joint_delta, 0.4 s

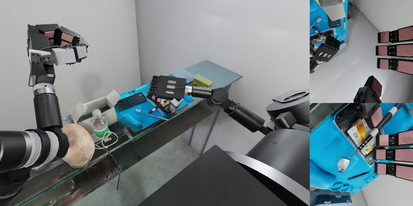R joints 125 -38 -113 -93 115 29 -83, 576 -410 28, 11 72 -69, 99 -10 5, 34, tips -21 93 159, -30 124 152, -39 146 131, -36 166 105. L joints 6 108 144 77 35 -62 54, 606 -123 389, 3 -71 70, -95 20 24, 42, tips -21 -99 156, -31 -140 156, -39 -161 133, -36 -178 105. Torso joints 134. Base. Head -36 41. Camera 96 -37 563, 61 -43 -66, -58 -82 0

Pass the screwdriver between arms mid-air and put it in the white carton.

R500500500500500500501480t502500500i501496496m498478481r499478482 L500500500500500500500499t500500499i500499501m500499501 B500500500
